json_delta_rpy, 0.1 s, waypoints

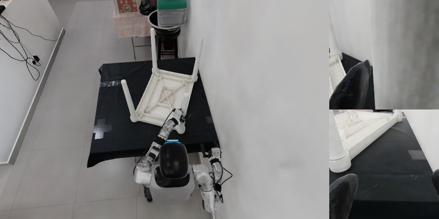R 209 -256 115, 98 9 -16, 9 -100 1, 74. L 407 -131 223, 65 -76 2, -76 -65 2, 45. Camera -186 40 1159, 55 -2 -84, -5 -100 -1

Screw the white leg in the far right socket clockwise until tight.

{"right": {"position": {"x": -0.2, "y": 0.1, "z": 0.7}, "rotation": {"roll": -0.1, "pitch": 0.1, "yaw": -0.2}, "grip": 0.96}, "left": {"position": {"x": -2.5, "y": -9.9, "z": -8.0}, "rotation": {"roll": 2.5, "pitch": 1.2, "yaw": -0.2}, "grip": 0.56}}
